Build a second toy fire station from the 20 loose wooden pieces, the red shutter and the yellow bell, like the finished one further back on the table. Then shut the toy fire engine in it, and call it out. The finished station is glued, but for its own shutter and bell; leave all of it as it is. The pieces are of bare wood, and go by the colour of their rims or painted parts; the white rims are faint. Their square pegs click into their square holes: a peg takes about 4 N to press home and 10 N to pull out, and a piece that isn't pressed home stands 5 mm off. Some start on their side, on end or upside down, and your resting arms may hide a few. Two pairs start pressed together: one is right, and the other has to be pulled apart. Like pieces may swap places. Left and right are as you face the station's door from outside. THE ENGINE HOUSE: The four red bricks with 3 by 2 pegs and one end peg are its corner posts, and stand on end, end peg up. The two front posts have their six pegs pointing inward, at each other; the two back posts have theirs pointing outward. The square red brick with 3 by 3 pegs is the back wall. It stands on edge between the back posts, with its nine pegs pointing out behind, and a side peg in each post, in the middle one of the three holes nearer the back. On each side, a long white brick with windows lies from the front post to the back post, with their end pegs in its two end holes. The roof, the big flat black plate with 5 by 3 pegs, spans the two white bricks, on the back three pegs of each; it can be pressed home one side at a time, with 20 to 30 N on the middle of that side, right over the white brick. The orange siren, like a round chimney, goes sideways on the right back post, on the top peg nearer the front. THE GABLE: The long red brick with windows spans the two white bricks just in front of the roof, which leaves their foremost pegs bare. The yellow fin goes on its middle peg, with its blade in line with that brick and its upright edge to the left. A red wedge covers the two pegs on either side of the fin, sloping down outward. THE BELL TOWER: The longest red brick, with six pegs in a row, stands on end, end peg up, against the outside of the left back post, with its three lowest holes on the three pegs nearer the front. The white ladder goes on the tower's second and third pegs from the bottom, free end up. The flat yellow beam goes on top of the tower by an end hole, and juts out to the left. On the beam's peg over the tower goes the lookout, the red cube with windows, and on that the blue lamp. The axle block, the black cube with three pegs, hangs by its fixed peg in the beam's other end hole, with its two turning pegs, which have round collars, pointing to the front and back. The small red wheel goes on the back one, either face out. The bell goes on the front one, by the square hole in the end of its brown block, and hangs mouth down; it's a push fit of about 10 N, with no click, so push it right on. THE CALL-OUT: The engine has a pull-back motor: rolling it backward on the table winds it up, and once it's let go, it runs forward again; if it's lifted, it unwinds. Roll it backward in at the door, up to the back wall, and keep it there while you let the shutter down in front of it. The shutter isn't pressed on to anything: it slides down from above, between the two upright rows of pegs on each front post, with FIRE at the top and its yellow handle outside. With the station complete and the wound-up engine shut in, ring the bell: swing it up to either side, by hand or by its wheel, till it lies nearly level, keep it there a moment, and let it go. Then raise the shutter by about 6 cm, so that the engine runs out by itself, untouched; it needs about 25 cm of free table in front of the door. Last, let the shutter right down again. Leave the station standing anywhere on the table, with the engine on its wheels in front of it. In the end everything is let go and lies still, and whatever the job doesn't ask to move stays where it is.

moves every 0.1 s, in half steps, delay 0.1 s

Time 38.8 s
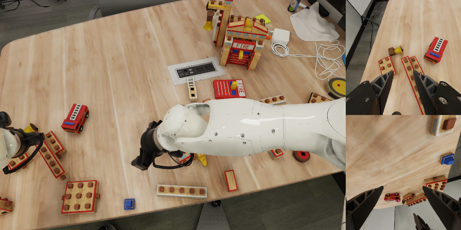C559 R468660313444582512473496404090e572572285 L384653318470585544593515534045e387602215

R401522415503474513500 L498492500500508502500
R403522415504474511500e439546512 L498496501e490474500
R409520423504476511500e440546508 L500496502e489472502
R414518428504478511500 L496496501
